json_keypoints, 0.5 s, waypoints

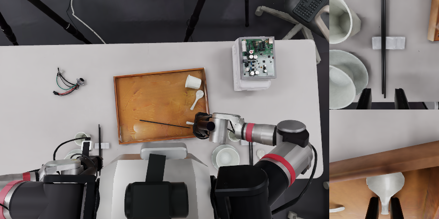R 163 -182 21, 4 23 -97, -99 17 0, 14. L 4 311 108, 5 0 -100, 1 -100 0, 28. Camera 187 -27 1106, 5 0 -100, -2 -100 0
{"right": {"points": [157.3, -210.1, 137.3, 179.2, -185.0, 20.8, 146.0, -179.3, 20.7]}, "left": {"points": [-1.5, 310.4, 228.0, 4.5, 286.6, 108.1, 4.2, 334.8, 108.3]}}

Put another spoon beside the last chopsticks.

{"right": {"points": [156.5, -208.6, 159.8, 171.6, -182.3, 43.3, 151.9, -178.9, 43.2]}, "left": {"points": [-1.6, 310.3, 228.0, 4.5, 286.4, 108.1, 4.2, 335.1, 108.3]}}
